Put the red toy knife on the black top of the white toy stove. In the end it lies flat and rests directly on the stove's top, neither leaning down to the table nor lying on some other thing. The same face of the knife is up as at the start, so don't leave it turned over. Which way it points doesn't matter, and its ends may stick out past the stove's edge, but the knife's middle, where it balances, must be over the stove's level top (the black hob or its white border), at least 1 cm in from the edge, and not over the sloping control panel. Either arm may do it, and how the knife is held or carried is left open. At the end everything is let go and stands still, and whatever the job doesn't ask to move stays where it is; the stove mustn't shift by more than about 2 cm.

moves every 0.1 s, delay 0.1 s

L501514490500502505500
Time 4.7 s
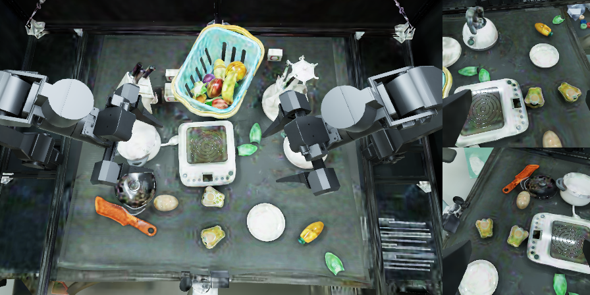C572 R523644297428567481473498596086 L468645301577563490485502401087

L500551466502508518500
L490593438506514532500
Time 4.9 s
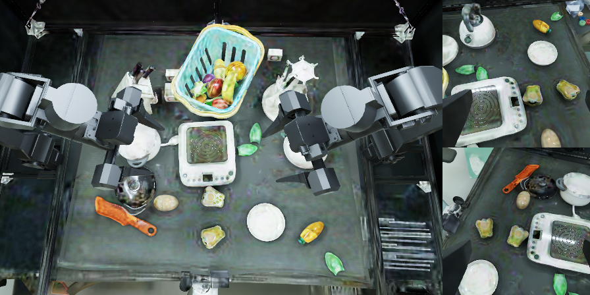C572 R523644297428567481473498596086 L468652295571570487480502402086

L469619425511518541500
L447620432516518541500
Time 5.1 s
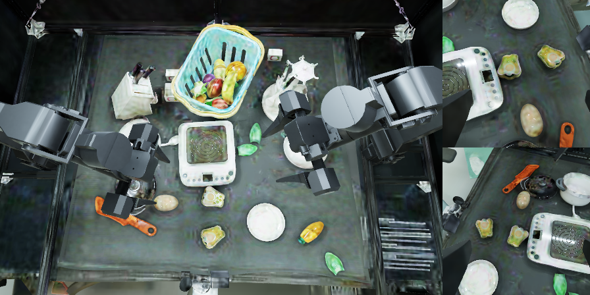C572 R523644297428567481473498596086 L463676280546587484467500405086

L440599452518515534500
L455562475514510522500
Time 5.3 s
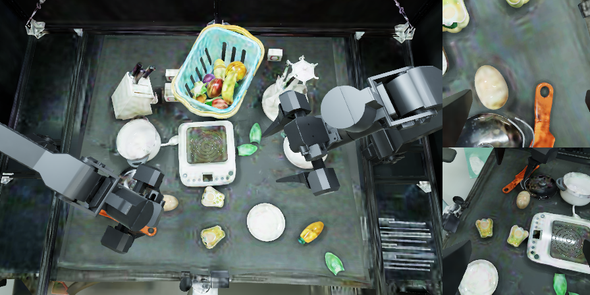C572 R523644297428567481473498596086 L451697268520598491456501410086

L481523492506504509500
L497503499
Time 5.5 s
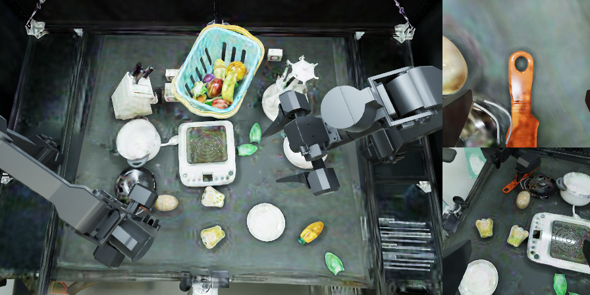C572 R523644297428567481473498596086 L446703266512599496453502412086

hold
hold
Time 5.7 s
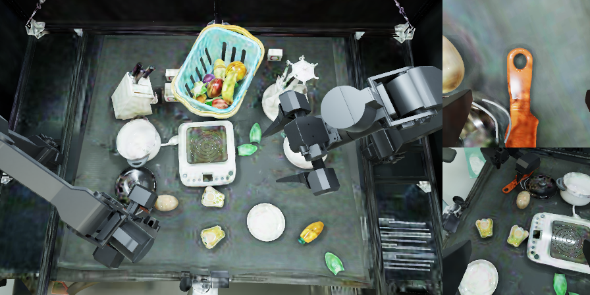C572 R523644297428567481473498596086 L446703267512599496453502412086

hold
L500501500500500500460
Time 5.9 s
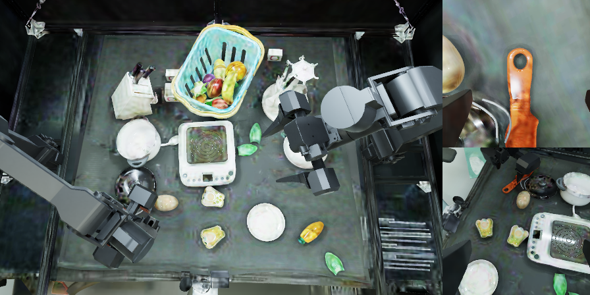C572 R523644297428567481473498596086 L446703267512599496453502412086

L500503500500500500460
L500505501500500500473
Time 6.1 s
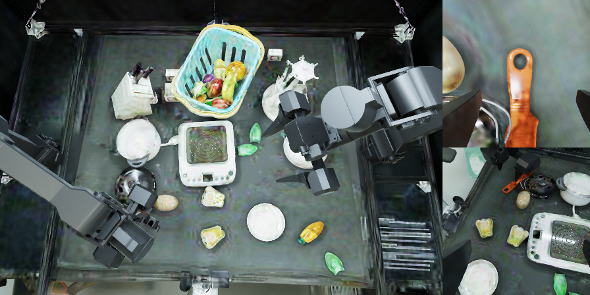C572 R523644297428567481473498596086 L446704266512599496453502412051

L500505501500500500495
L499505501500500500511
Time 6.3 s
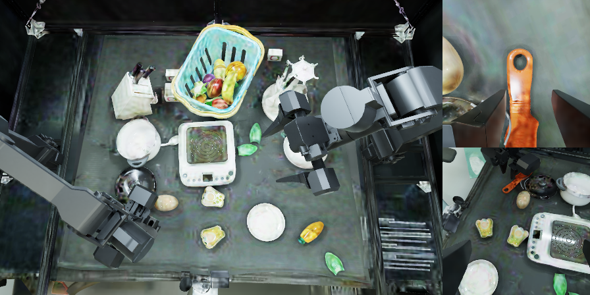C572 R523644297428567481473498596086 L446704267512599496453502412049

L500505501
L500505501
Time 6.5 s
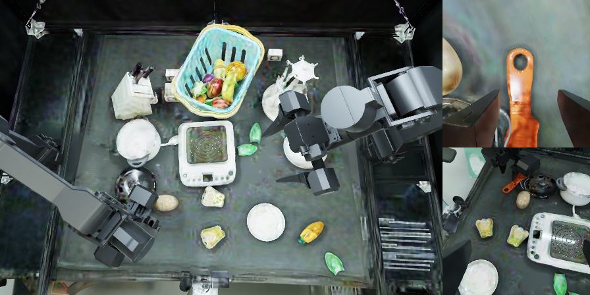C572 R523644297428567481473498596086 L446705267512599496453502412045

L500505501
L499505502
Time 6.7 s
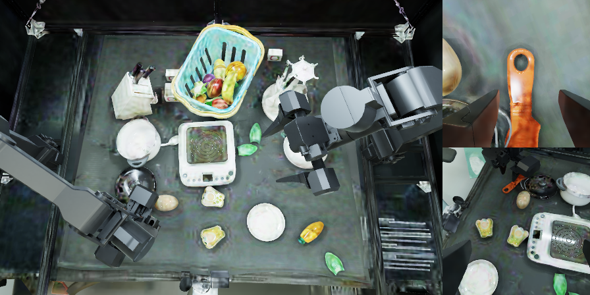C572 R523644297428567481473498596086 L446706267512599496453502412045

L499505501
L500505500
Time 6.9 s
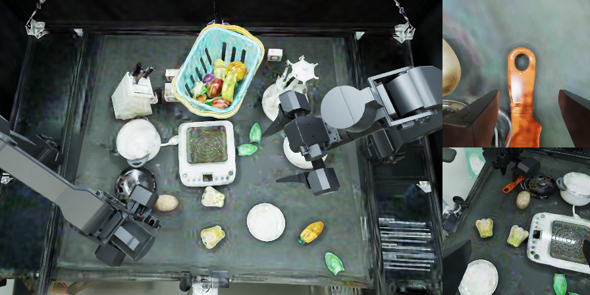C572 R523644297428567481473498596086 L446707267512599496453502412045

L500505501
L499506501
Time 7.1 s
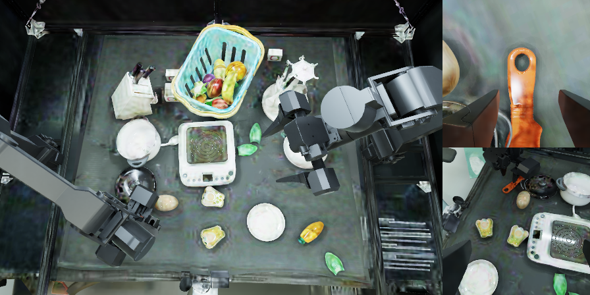C572 R523644297428567481473498596086 L446708267512599496453502412045

L500504501
L500504501501501500500
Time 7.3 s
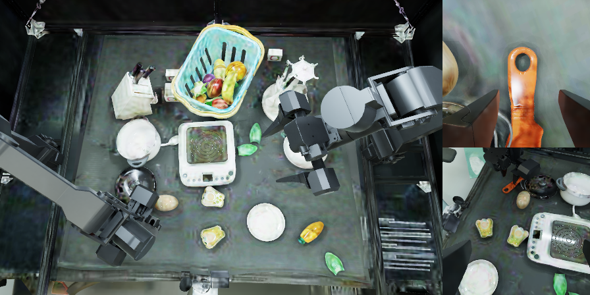C572 R523644297428567481473498596086 L446709267512599496453502412045

L499505501
L499505501
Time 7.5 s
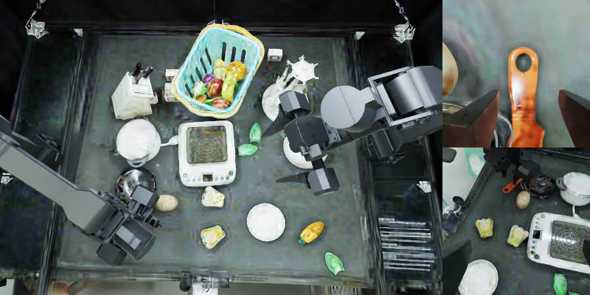C572 R523644297428567481473498596086 L446710267512599496452503412045

L500505501
L500506502
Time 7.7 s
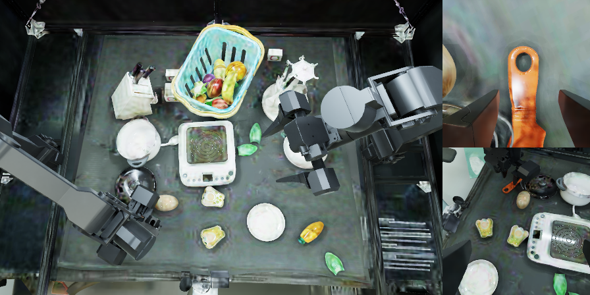C572 R523644297428567481473498596086 L446710268512599496452503412045

L500505501
L500505501
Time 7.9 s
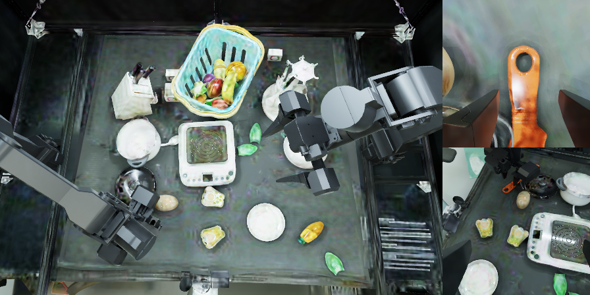C572 R523644297428567481473498596086 L446711268512599496452503412045

L500505501
L500505502
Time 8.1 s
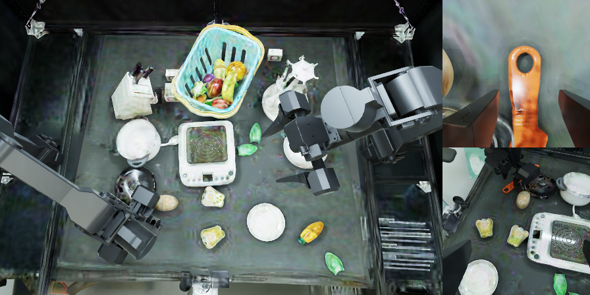C572 R523644297428567481473498596086 L446712268512599496452503412045

L500505501
L500505501
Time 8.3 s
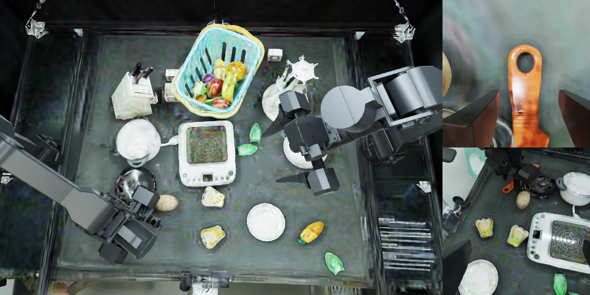C572 R523644297428567481473498596086 L446713268512599496452503412045

L500504501
L500505502
